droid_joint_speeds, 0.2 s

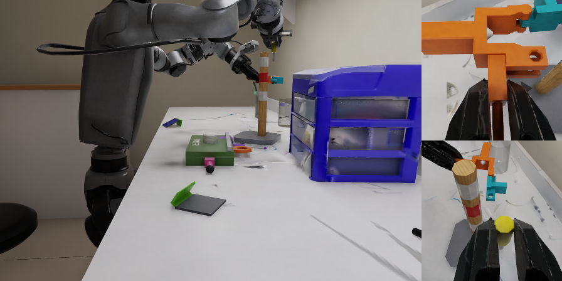R joints -95 -40 36 16 68 61 22, 379 43 280, 40 78 -48, 89 -46 0, 12. L joints -61 66 -12 15 -25 61 -54, 395 232 189, 66 -45 -61, -56 -83 0, 12. Camera 85 -795 208, 14 97 -21, 99 -14 0

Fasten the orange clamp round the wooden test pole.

[0.00, 0.00, 0.00, 0.00, 0.00, 0.00, 0.00, 1.00, 0.02, -0.01, 0.02, -0.02, -0.02, 0.00, 0.03, 1.00]
